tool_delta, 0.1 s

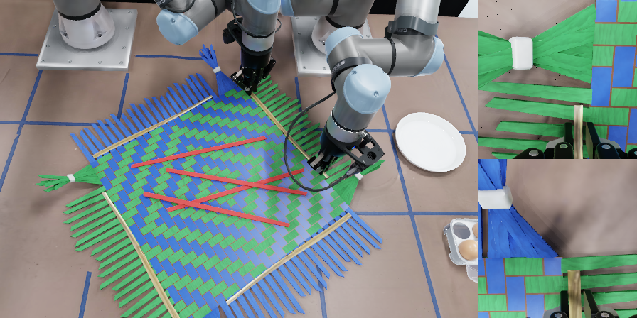R 80 781 674, 0 100 0, 80 0 59, 18. L 254 782 432, 0 100 1, -79 0 -61, 14. Camera 802, 5 87 50, 100 -6 0

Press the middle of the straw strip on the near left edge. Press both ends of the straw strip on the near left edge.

R495501487499497500499 L503503486498503500498
